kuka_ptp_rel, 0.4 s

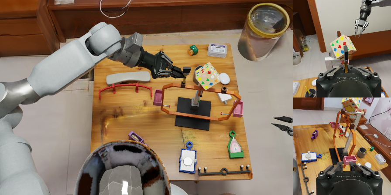R joints 41 -23 -83 94 40 11 -72, 334 -465 315, 48 63 -61, 87 -43 24, 19. L joints -5 -59 42 -86 -49 27 52, 467 -156 390, -10 -86 -50, -99 15 -6, 7. Camera -64 -32 1318, 44 0 -90, 0 -100 0

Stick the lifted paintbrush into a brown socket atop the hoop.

R: PTP_REL {A1 -0.51, A2 -0.17, A3 1.29, A4 -0.37, A5 0.97, A6 -1.00, A7 -1.46}
R: GRIP(20.1)
L: PTP_REL {A1 -2.43, A2 -0.12, A3 3.26, A4 1.27, A5 -2.96, A6 -1.37, A7 -0.56}
L: GRIP(0.0)
